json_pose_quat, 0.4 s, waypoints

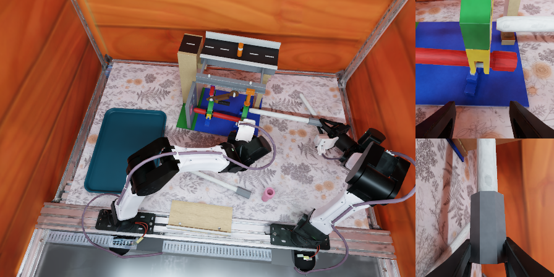R 408 -391 111, 81 56 -19, 24 -2 97, 28. L 335 -86 111, 85 -8 -52, -10 -99 -2, 49. Camera -135 19 940, 47 2 -88, 8 -100 2
{"right": {"position": [0.408, -0.391, 0.111], "rotation": [0.251, 0.409, 0.653, 0.586], "gripper": 0.028}, "left": {"position": [0.335, -0.086, 0.111], "rotation": [0.017, 0.870, -0.049, 0.491], "gripper": 0.049}}

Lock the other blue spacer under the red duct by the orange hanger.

{"right": {"position": [0.409, -0.372, 0.108], "rotation": [0.251, 0.415, 0.649, 0.586], "gripper": 0.000}, "left": {"position": [0.335, -0.086, 0.110], "rotation": [0.020, 0.870, -0.050, 0.490], "gripper": 0.050}}
